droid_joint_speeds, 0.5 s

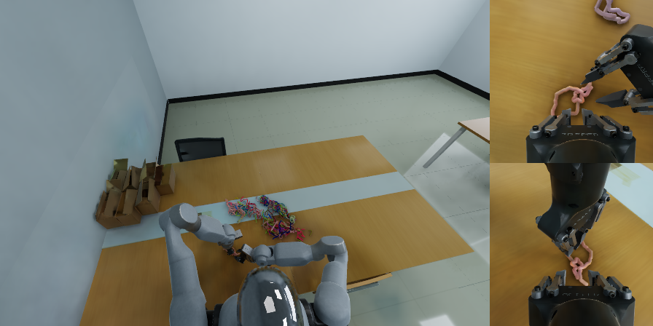R joints -12 62 -72 105 71 -35 28, 368 101 32, 31 50 -81, 88 -48 5, 37. L joints -38 -73 125 -102 -104 31 -1, 381 141 33, 1 0 -100, -93 -36 -1, 19. Camera -44 44 1339, 68 -2 -74, -5 -100 -2

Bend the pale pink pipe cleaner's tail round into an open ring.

[0.74, -0.42, -0.37, 0.11, -0.41, 0.21, -1.18, 0.63, -0.47, 0.09, 0.29, -0.11, 0.17, -0.08, 0.41, 0.81]
